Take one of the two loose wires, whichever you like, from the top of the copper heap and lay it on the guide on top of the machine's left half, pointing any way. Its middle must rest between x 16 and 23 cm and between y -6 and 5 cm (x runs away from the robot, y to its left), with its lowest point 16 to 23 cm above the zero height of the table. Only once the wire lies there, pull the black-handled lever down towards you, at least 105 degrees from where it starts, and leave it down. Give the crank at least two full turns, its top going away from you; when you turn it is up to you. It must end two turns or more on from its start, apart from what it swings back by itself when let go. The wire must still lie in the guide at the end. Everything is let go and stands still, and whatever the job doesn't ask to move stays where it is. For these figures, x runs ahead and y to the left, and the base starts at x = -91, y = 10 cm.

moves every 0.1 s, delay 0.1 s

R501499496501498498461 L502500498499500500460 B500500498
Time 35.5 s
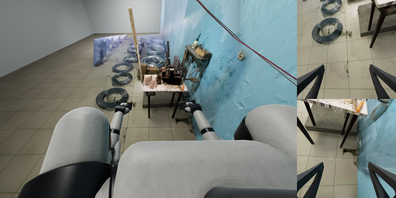C546 R584654385512566574597477505090e577600267 L443652384486565574597523498089e455600266

R503500491501496496461 L500499495499500500460
R504500483502492492475 L504499492498501499464
R506508472500490489500 L505500488497501499485
R507510467500489487500 L507504483495501499500
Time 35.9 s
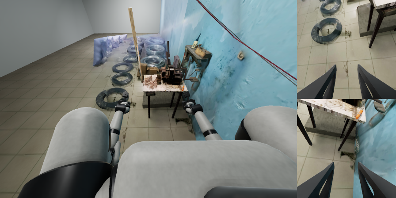C546 R584650383511561578594469511048e580600263 L445651383487566574597522497040e455600265

R508507468501488486500 L509503481494501498500
R507504468502487486500 L512501479494502497500
R507505468502487487500e519496466 L513500477494502497500
R506506467501487487500e517494467 L513502476493502498500e502505486
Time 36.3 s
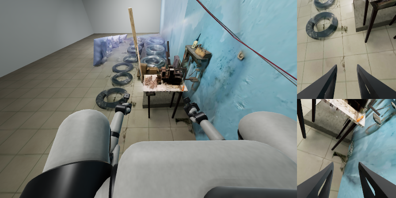C546 R586650373508555583584451524050e590599252 L450651376491572568598519493039e454601261

R507506467501488487500 L514503475492502498500
R507505468502488486500 L514502476493502498500
R508504469502488486500 L515500477493502497500
R508503469502488486500 L513501476493502497500
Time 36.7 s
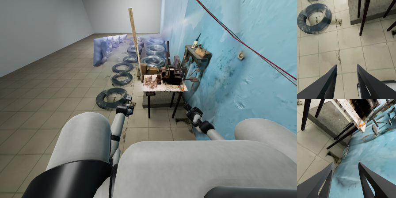C546 R587650362502551586568436536050e597595241 L456651367496579561598514488039e455603256

R508501470503488486500 L514501477493502498500
R507501469503487486500 L514502476493502498500
R506503469502487486500e511487476 L514501476493502497500
R506503469502488486500e508488477 L513500477493502497500
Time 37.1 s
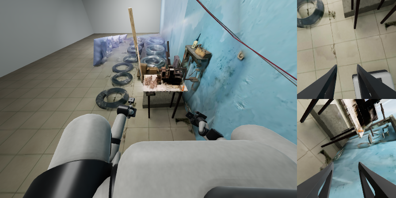C546 R589649352496545589547422542050e605589234 L463651358501585553598508484039e455603253

R504504468502488487500 L514501477493502498500
R503504469502488487500 L512501480494502498500
R505502474502489488500 L508501484495501498500
R502501480502492492500e502493486 L504500489497501499500
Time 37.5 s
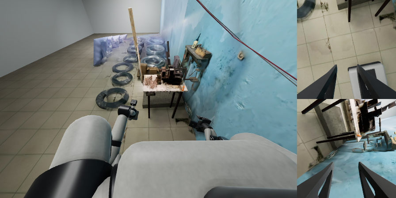C546 R592649342489543590524414544050e609583227 L469650350506589545598503481039e455604251

R501501483501494494500e498498485 L504500492
R500502484500495495500 L503502492498500499500
R500504485500495495500 L502502493
R501503487500496496500 L501500495499500500500
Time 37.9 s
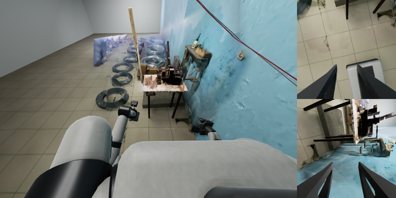C546 R592648337485542590512411543050e609581223 L471651347508590542598501479039e456604250

R502501489501497496500e494502488 L501500496e496499499
R501501490501496496500e491505486 L502501495498500500500
R501503489500497497500 L500501496
R502504489499498498500 L499500497
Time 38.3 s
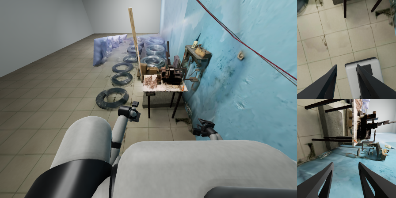C546 R593648334482540590504409542050e608581220 L473651345509591540598500479039e455604249

R502503492 L499500498
R500503495e495503494 L498500500
R500502496e495503495 L498501500
R502502497 L497501500
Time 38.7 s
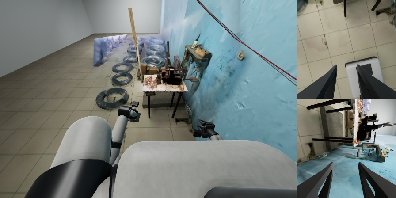C546 R593648333481541589501409542050e608581219 L473650345509591540598500479039e455604249

R502503497 L498500500
R501503497
R501502497
R501502498
hold
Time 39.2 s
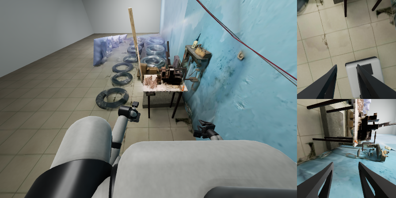C546 R593648332481541589502409542050e607582218 L473651344508591540598500479039e455604249

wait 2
B505498500
B509497500
B514496500
B517495500
B518494500
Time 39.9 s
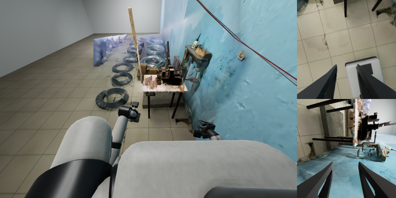C546 R593649333481541589502409542050e607582218 L473651345508591540598500479039e456604250

B519494500
B519494500
B519494500
B518494500
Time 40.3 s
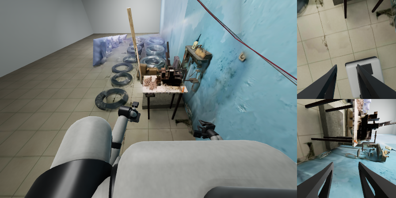C546 R591651332481541589502409542050e605584218 L471653344508591540598500479039e453607249

B518494500
B518494500
B518494500
B519494500
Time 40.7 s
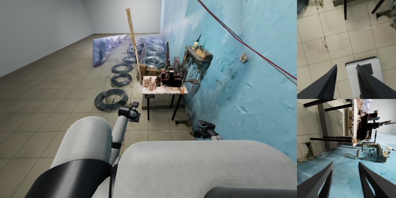C546 R591653335482541589502409542050e604586221 L470655348509591540598500478039e452609253

B519494500
B519494500
B518494500
B518494500
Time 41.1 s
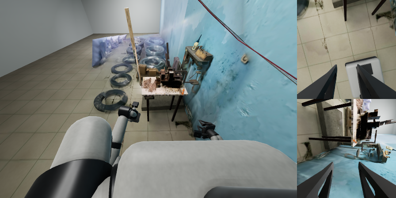C547 R593655331482541589502409542050e606588217 L473657345509591540598500478039e455611250

B518494500
B518494500
B519494500
B519494500
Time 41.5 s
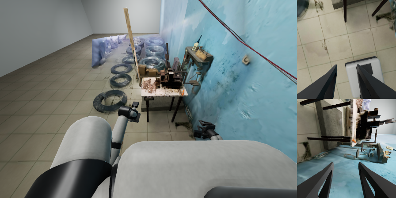C546 R596650334481541589502409542050e610583220 L476652346508591540598500479039e458605251

B519494500
B519494500
B518494500
B518494500
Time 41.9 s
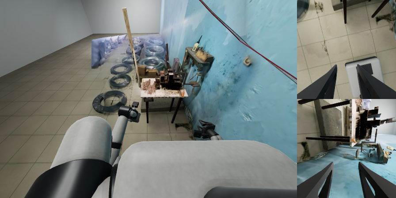C546 R594654333482541589502409542050e608587219 L473656346508591540598500479039e456609251

B518494500
B518494500
B519494500
B519494500
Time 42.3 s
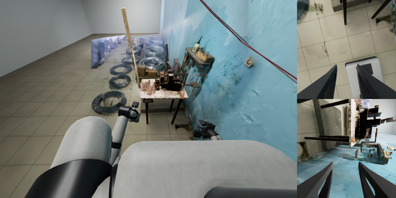C546 R591654333482541589502409542050e605587219 L471656346508591540598500479039e453610251

B519494500
B518494500
B518494500
B518494500
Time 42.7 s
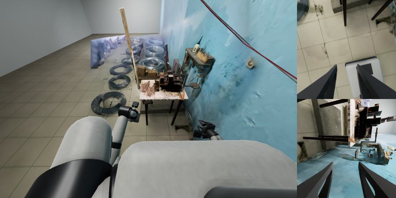C546 R595653332482541589502409542050e608586218 L474655345508591540598500479039e456609250

B518494500
B519494500
B519494500
B519494500
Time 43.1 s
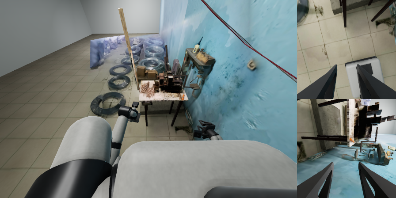C546 R595654333482541589502409542050e608587218 L475656346509591540598500478039e457609251

B519494500
B518494500
B518494500
B518494500
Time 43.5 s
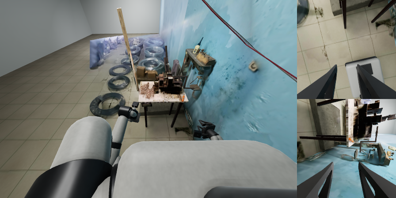C547 R595654334482541589502409542050e608587220 L475656348509591539598500478039e456609253

B518494500
B519494500
B519494500
B519494500
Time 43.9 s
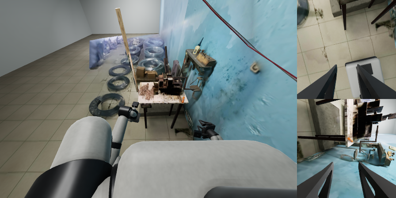C546 R593654334482541589502409542050e606587220 L473656348509591540598500478039e455610253

B518494500
B518494500
B518494500
B518494500
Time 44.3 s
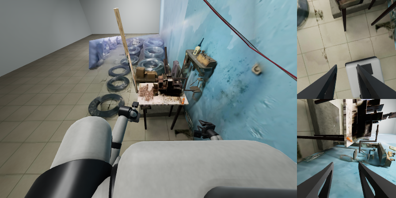C546 R593654333482541589502409542050e606587219 L472656347509591540598500478039e454610252

B519494500
B519494500
B519494500
B518494500
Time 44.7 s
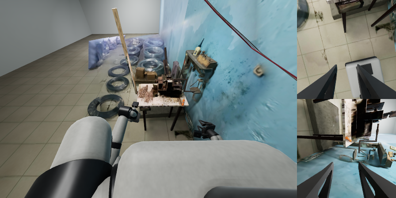C547 R593654330482541589502409542050e606587216 L473656344509591539598500478039e454610249

B518494500
B518495500
B518495500
B519494500
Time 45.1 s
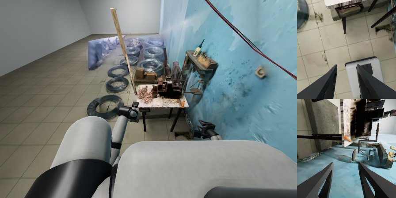C546 R589654334482541589502409542050e603587220 L469656347509591540598500478039e451610253

B519494500
B519494500
B519494500
B518494500
